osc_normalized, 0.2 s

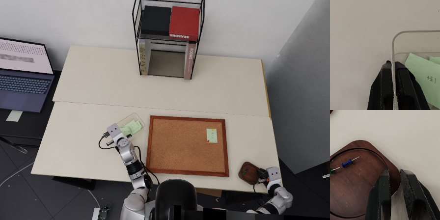R 239 -412 20, 77 25 -58, 30 -95 0, 14. L 365 304 40, 58 52 -63, 66 -75 -1, 3. Camera -21 45 1098, 46 1 -89, 6 -100 2

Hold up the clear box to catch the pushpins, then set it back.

[-0.001, 0.008, 0.000, 0.004, 0.000, 0.009, 1.00, 0.000, 0.000, 0.000, 0.000, 0.000, 0.000, 1.00]
